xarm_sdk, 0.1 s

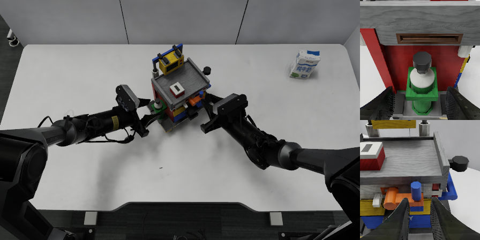R 373 -57 152, 78 56 -30, 58 -81 0, 20. L 368 107 104, 51 -70 -50, -81 -58 -1, 50. Camera -14 16 840, 43 1 -90, 2 -100 0
right.set_servo_cartesian([372.7, -56.8, 151.6, 179.4, -72.7, 36.2])
right.set_gripper_position(174)
left.set_servo_cartesian([367.6, 106.8, 104.5, -179.2, -59.9, -54.9])
left.set_gripper_position(424)

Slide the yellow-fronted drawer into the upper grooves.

right.set_servo_cartesian([378.0, -85.8, 172.3, 179.9, -74.0, 31.9])
right.set_gripper_position(176)
left.set_servo_cartesian([358.0, 131.3, 118.2, -177.9, -59.9, -51.7])
